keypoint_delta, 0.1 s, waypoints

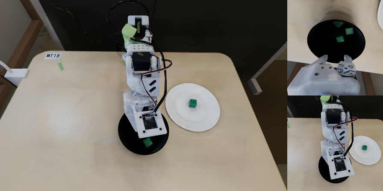R 16 347 137, 3 90 -44, 98 6 19, 34. Camera 456, 3 84 54, 100 -4 0

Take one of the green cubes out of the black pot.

R506533488501506513500506516
